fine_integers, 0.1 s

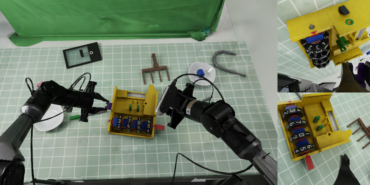R 267 -103 236, 50 38 -78, 84 -43 33, 40. L 294 131 148, 15 -63 -76, 91 -22 36, 25. Camera -1 -1 860, 44 0 -90, 0 -100 0
26689,-10273,23646,-24167,-16601,-10364,3976,29353,13101,14767,20212,14111,-3363,2456

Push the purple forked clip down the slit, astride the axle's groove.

26562,-7407,24424,-22653,-18464,-10042,4010,29340,8741,16673,18843,13537,-4420,0
